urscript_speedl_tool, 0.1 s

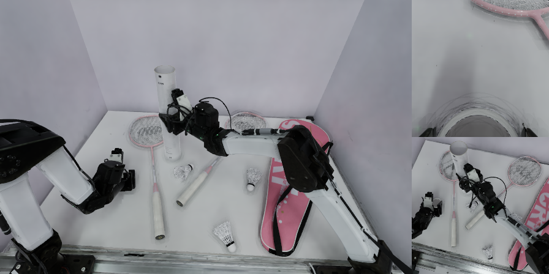R -123 441 635, -75 2 67, -67 0 -75, 64. L -295 642 510, -5 53 84, 100 1 6, 65. Camera 670, 2 66 75, 100 -2 0

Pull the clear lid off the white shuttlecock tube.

speedl(in_tool([0.000, 0.000, 0.000, 0.00, 0.00, 0.00]), a=5) # right
rq_move(99) # right
speedl(in_tool([0.000, 0.000, 0.000, 0.00, 0.00, 0.00]), a=5) # left
rq_move(107) # left
